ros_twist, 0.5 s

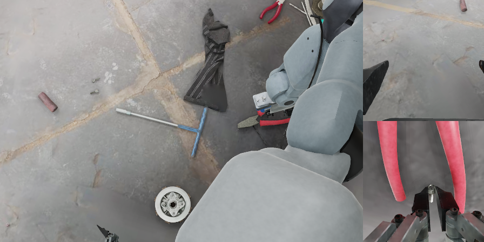R 56 -486 14, -18 -22 -96, 77 -64 0, 10. L 304 211 234, 81 -12 -58, -14 -99 1, 101. Camera 109 41 1453, 14 -19 -97, -81 -59 0

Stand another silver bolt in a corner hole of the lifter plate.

right_twist: {linear: {x: 0.005, y: 0.022, z: 0.079}, angular: {x: 0.11, y: -0.07, z: 0.03}}
right_gripper: {position: 0.004}
left_twist: {linear: {x: 0.000, y: 0.000, z: 0.000}, angular: {x: 0.00, y: 0.00, z: 0.00}}
left_gripper: {position: 0.101}
